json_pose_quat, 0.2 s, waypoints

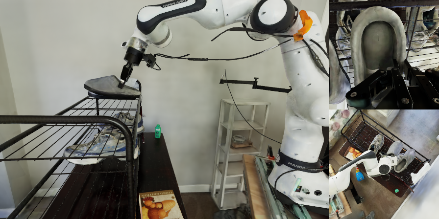R 730 69 407, 24 35 -91, -47 86 21, 15. Camera 288 682 510, 33 -90 -27, -93 -36 5
{"arm": {"position": [0.730, 0.069, 0.407], "rotation": [0.158, -0.221, 0.951, 0.150], "gripper": 0.015}}

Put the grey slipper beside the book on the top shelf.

{"arm": {"position": [0.756, 0.071, 0.393], "rotation": [0.148, -0.209, 0.957, 0.137], "gripper": 0.000}}
